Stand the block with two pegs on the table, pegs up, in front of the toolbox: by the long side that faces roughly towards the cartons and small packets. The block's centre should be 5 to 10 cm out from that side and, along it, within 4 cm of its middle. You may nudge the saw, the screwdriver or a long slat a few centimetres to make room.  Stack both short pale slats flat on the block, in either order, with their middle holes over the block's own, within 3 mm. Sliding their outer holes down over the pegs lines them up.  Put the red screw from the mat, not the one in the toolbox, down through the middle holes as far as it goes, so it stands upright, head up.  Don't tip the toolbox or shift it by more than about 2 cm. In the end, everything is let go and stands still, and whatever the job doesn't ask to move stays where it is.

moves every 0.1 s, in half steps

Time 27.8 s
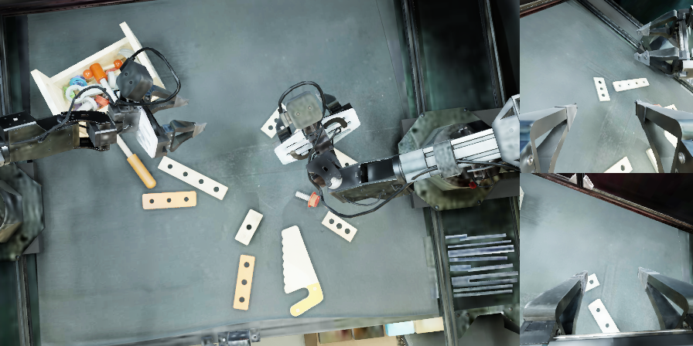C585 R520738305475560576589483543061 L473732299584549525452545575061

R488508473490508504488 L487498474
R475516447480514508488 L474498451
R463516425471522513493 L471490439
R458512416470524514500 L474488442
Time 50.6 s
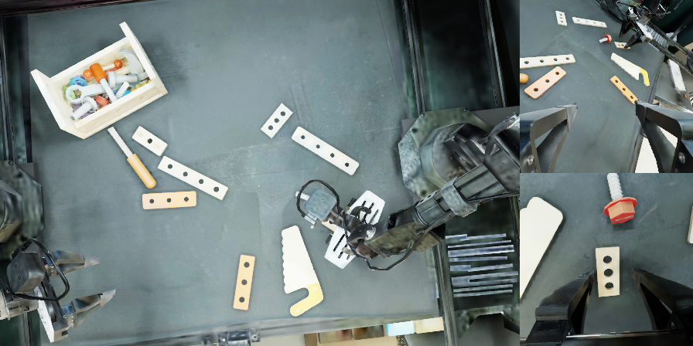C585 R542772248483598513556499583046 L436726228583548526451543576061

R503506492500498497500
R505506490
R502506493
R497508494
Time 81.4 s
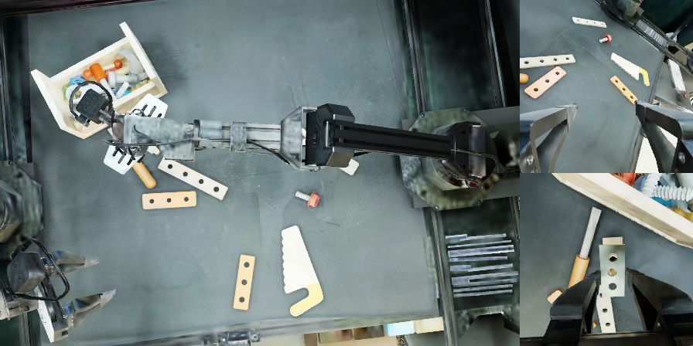C585 R443761292483598510555501584029 L436726228583548526451543576061

R504530504
R503518506
R501512504
R500506503
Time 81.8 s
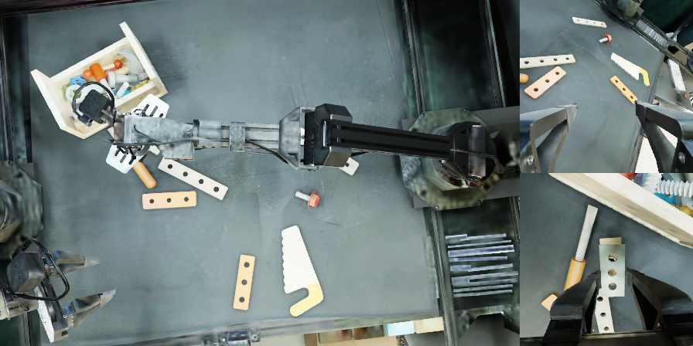C585 R443764293485598510555500583029 L436726228583548526451543576061

hold
hold
hold
hold
R500496500
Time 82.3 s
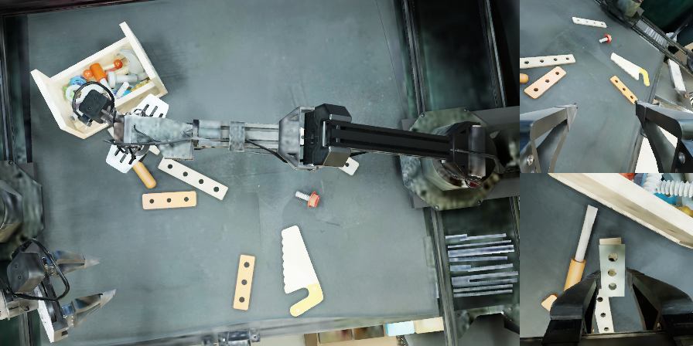C585 R443764293485598510555500583029 L436726228583548526451543576061

R500490500
R500490503
R498494504
R497500506
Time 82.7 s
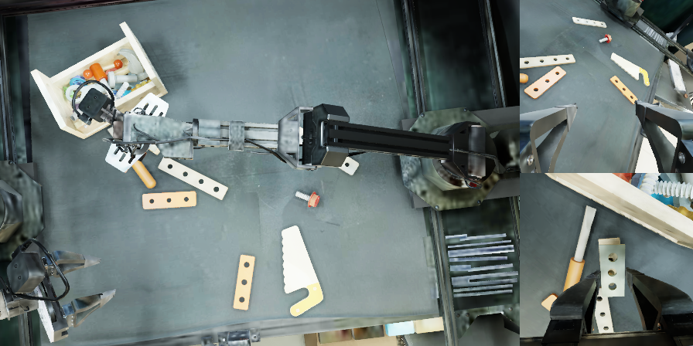C585 R443764293486598510556500583029 L436726228583548526451543576061

R497504503
R499504499
R499502496
R500494497
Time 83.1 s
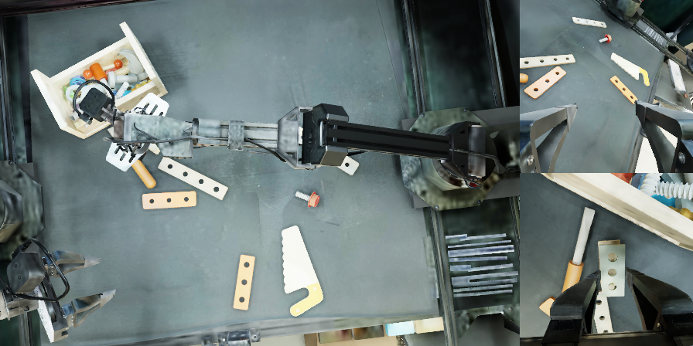C585 R443766294486598510556500583029 L436726228583548526451543576061

R500494497
R500492497
R499490496
R499490496
R499488496
R499488499
R499490499
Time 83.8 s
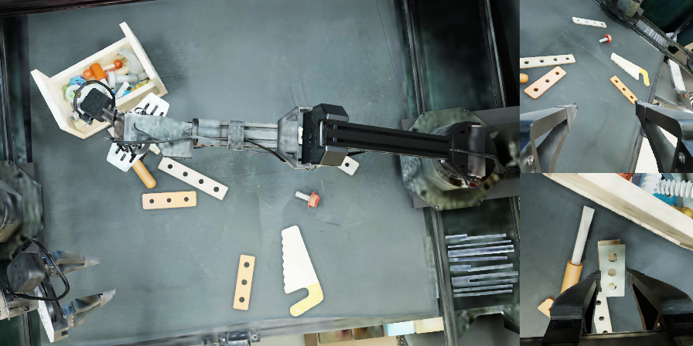C585 R443766294486599510556499583029 L436726228583548526451543576061

R497488500
R499492499
hold
hold
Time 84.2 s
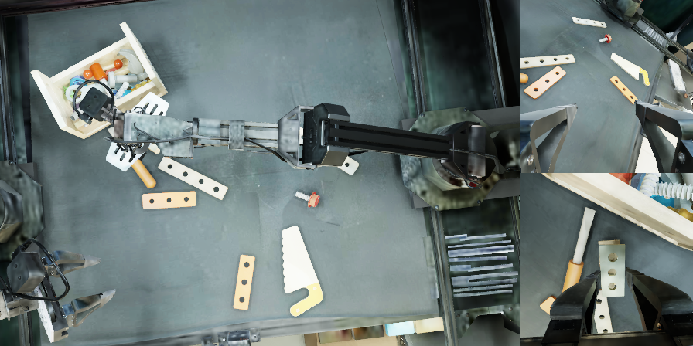C585 R443765294485598510555500583029 L436726228583548526451543576061

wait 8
R500502500
R499504499
R499506499
R499506499
R499508499
R500510500
R499510499
R500508500
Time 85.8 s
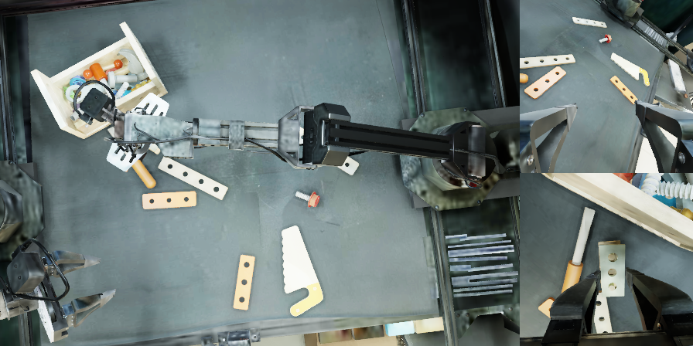C585 R443766294485598510555500583029 L436726228583548526451543576061

R499504499
R500510500
R499514499
R499518499
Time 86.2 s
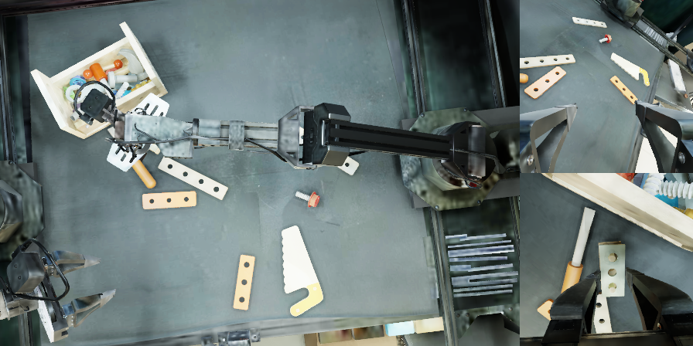C585 R443767294485598510555500583029 L436726228583548526451543576061

R497516500
R499520499
R499524499
R501530499
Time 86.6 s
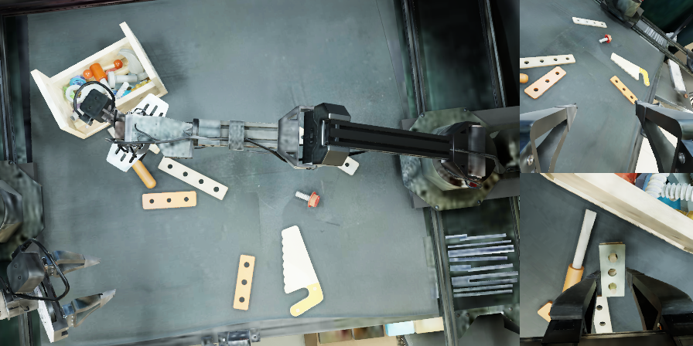C585 R442768294484598510555500584029 L436726228583548526451543576061

R504526499
R503520497
R501512499
R501510499
R501510499
R501510499
R501510499
R501510499
R501512499
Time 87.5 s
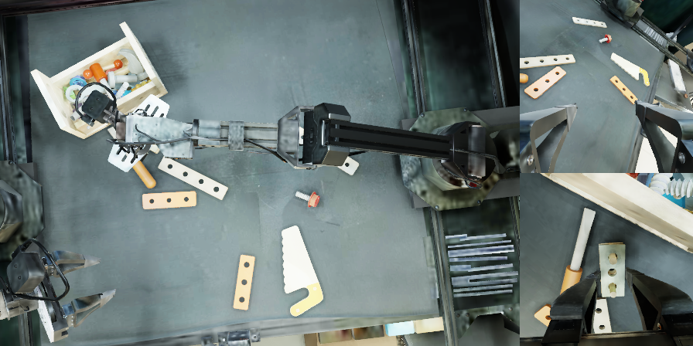C585 R442770294485598510555500583029 L436726228583548526451543576061

R501510499
R499504499
R500506497
hold
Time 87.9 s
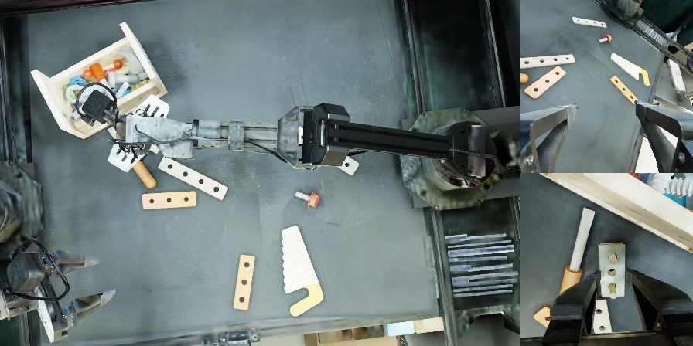C585 R442770294485598510555500583029 L436726228583548526451543576061

R501504499
hold
R501504499
R501504499
hold
R501504499
hold
R500502497
R500500500
R500500500
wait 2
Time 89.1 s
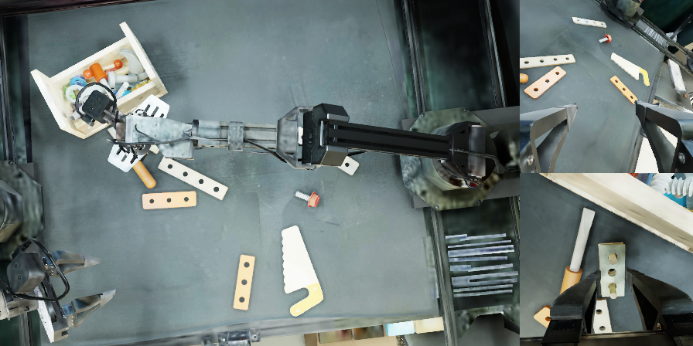C585 R442770294485598510555500583029 L436726228583548526451543576061

hold
hold
R500500497500500500525
R500498500500500500525
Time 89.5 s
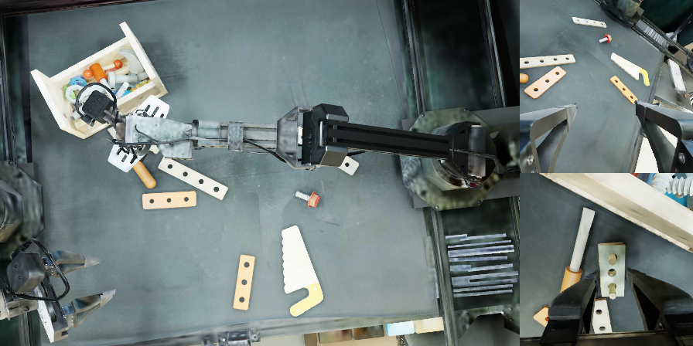C585 R442771294485598510555500583040 L436726228583548526451543576061

R500498500501500501521
R500494500
R497490503
R496478504
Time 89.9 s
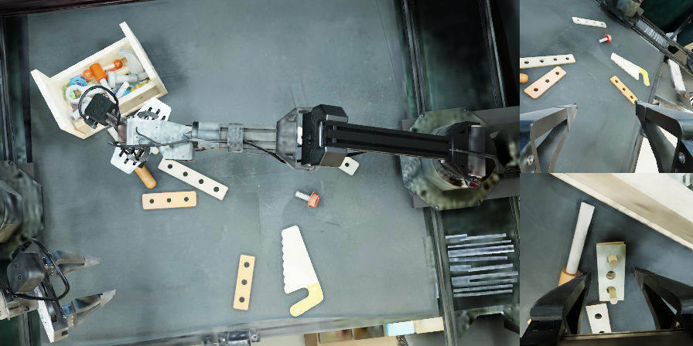C585 R443773293487599510555499583053 L436726228583548526451543576061

R494476503
R494456503500500506500
R497442503500500508500
R499408501501502513500
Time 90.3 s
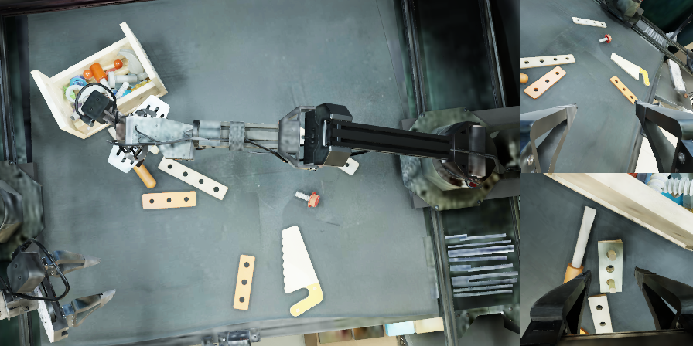C585 R442766293483598510555500583053 L436726228583548526451543576061

R506390500504506513500
R534420490508514503500
R562454478513520493500
R566482469515516489500
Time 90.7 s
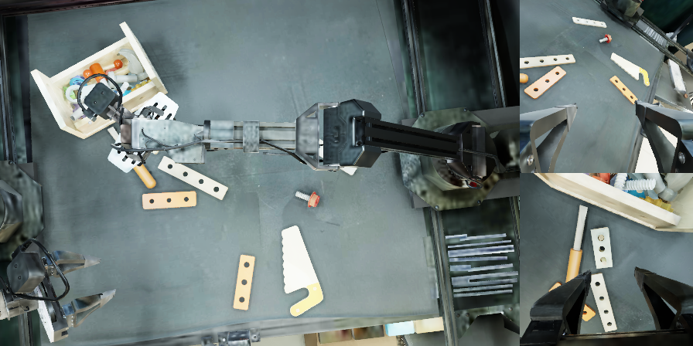C585 R449753292483597517563497577053 L436726228583548526451543576061

R569494469519516491491
R575500472522518491491
R573502476521518494495
R573502476524516497500
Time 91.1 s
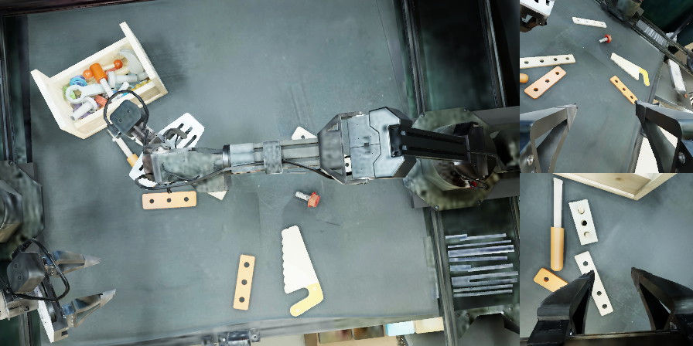C585 R461751287489595531572486568044 L436726228583548526451543576061

R577506478525514501500
R573508476525512501500
R573508473527508505500
R576512476528506507500
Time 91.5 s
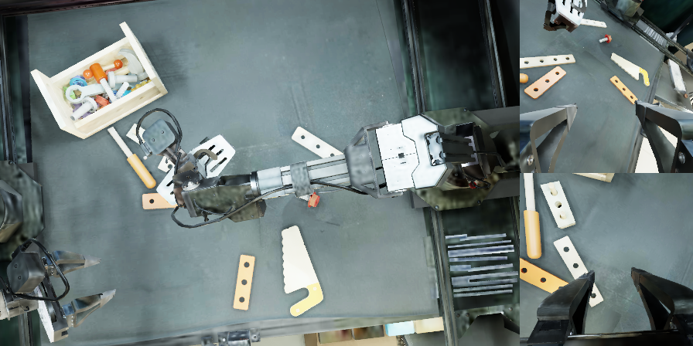C585 R474750282489588545578479559044 L436726228583548526451543576061

R574512477527504508500
R576514476526500511500
R580516478526498514500
R577516478526494514500
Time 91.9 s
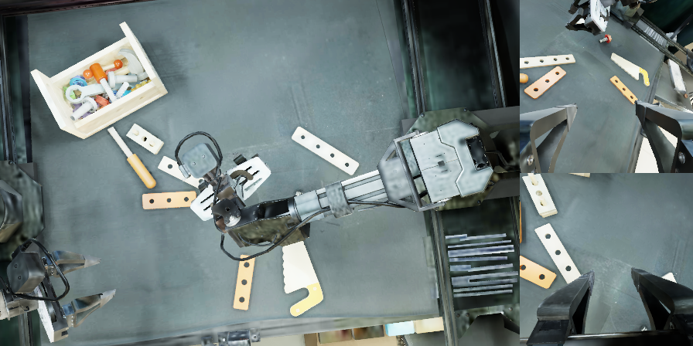C585 R486750277482580558581479554044 L436726228583548526451543576061

R576516476522490515500
R577518478521486516500
R573520479518486516500
R573522479516480518500
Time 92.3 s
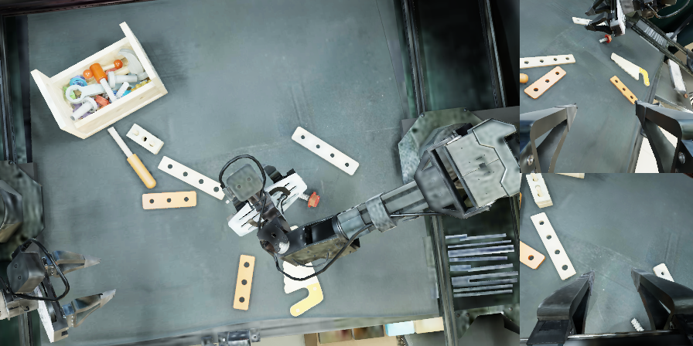C585 R499751272467570563580485558044 L436726228583548526451543576061

R576524476515476516500
R567522481512478513500
R569524477511474512500
R573526479508472514500
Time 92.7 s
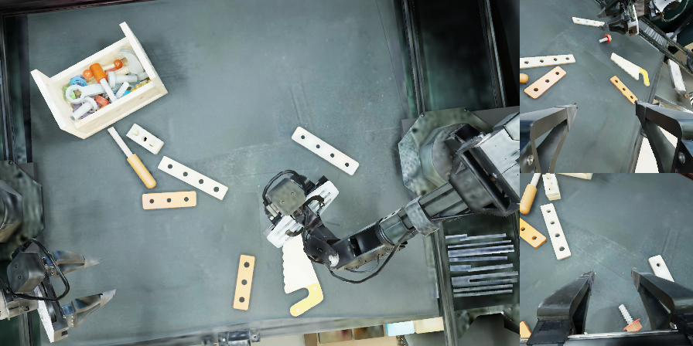C585 R510752267450563560573494568044 L436726228583548526451543576061

R560526483507474510500
R562528481505470506500
R569530483504468507500
R557528488504474504500
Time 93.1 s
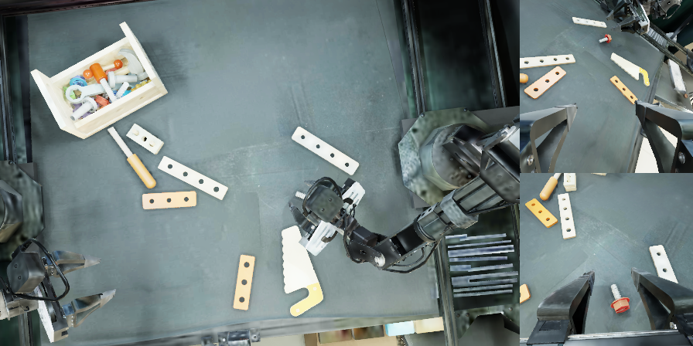C585 R520753263435559549561502579044 L436726228583548526451543576061

R553530486507474502500
R550532492506474500500
R550530489506474500500
R538528497507480499500
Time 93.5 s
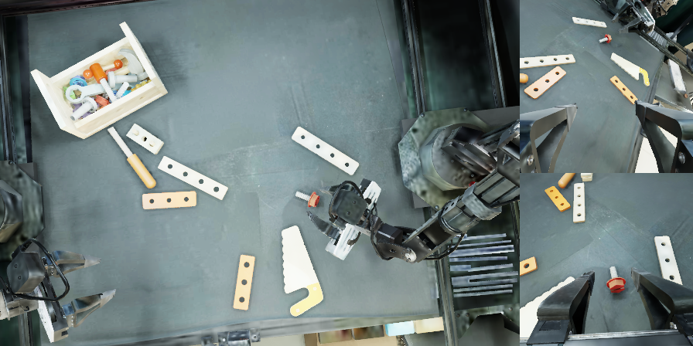C585 R528755259427557537549506587044 L436726228583548526451543576061

R530530500510484496500
R525532504512488495500
R521532505513490493500
R520532506513492493500
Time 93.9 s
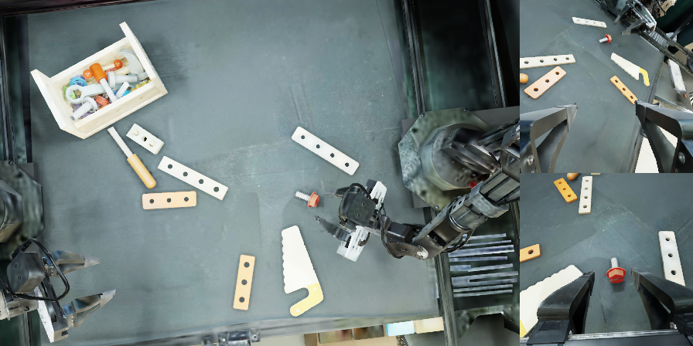C585 R531757258424557532543506590044 L436726228583548526451543576061

R518532508513492493500
R519532509513492493500
R518532511514492495500
R517530509514494495500
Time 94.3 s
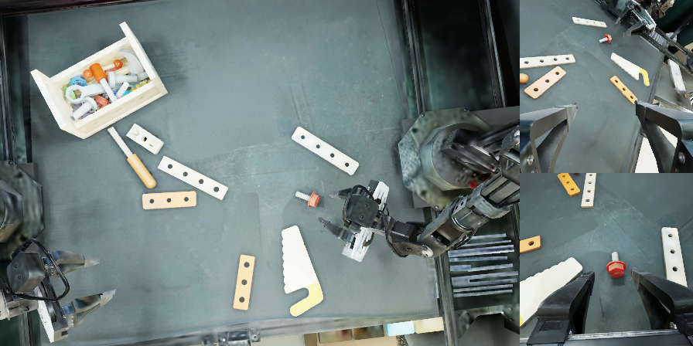C585 R533759257423557529539506592044 L436726228583548526451543576061

R514526512514496495500
R511522515513498493500
R508522517513500493500
R506520516512500495500
R506518516513500496500
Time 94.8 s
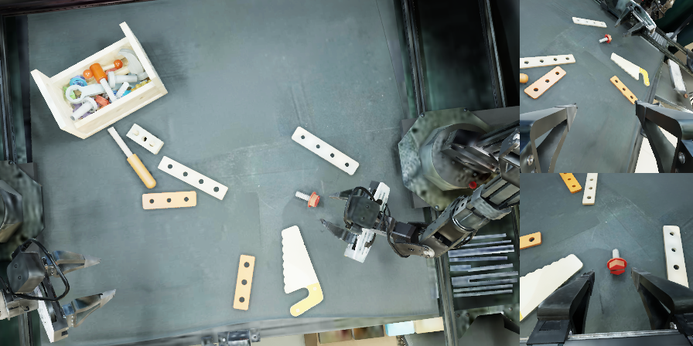C585 R533760256423557529538505592044 L436726228583548526451543576061

R506518519514500495500
R505514514510500496500
R504510507506500497500
R503504506
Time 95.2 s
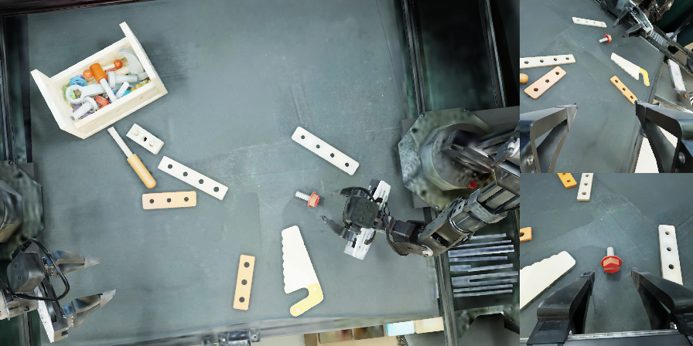C585 R534762258424557531538500592044 L436726228583548526451543576061

R500502503
hold
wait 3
R490510504
R483518508500504500500
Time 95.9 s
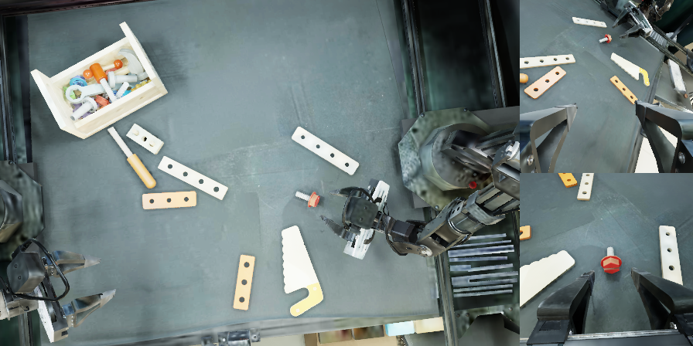C585 R534763258424557532538499593044 L436726228583548526451543576061

R480522511500506500500
R484514504
R486510497
R486510497
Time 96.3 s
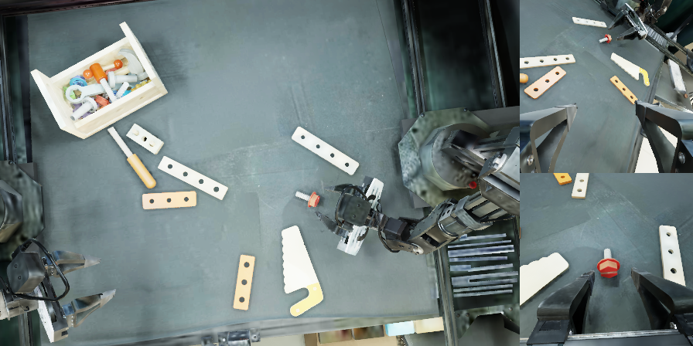C585 R532766260425557534539497592044 L436726228583548526451543576061

R487512498
R487510498
R489510497
R489512497
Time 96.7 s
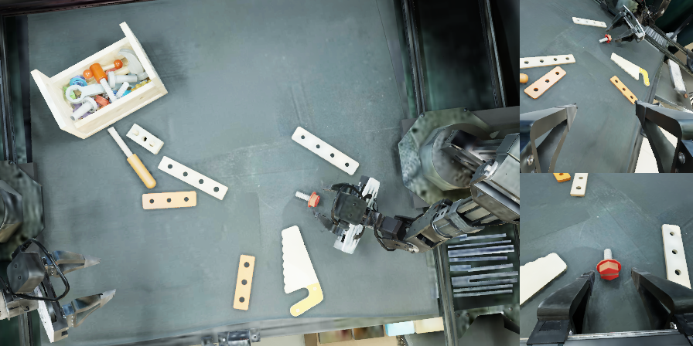C585 R531768261425557533539497592044 L436726228583548526451543576061

R489508497
R490504495
R493500495
R495500494
